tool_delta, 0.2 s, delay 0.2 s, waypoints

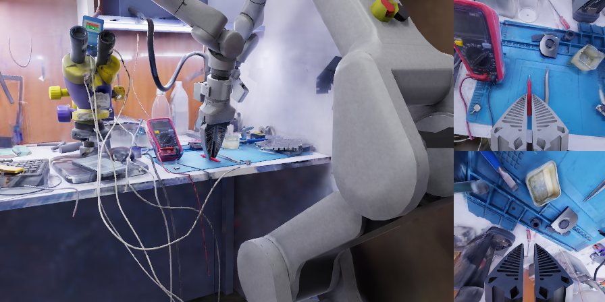R -89 214 1451, -44 87 21, -44 0 -90, 26. L -46 266 1182, -11 96 24, 78 -6 62, 8. Camera 288, 0 21 98, 100 -1 0

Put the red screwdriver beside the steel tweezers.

R503500538500500500501 L499499500500500500516
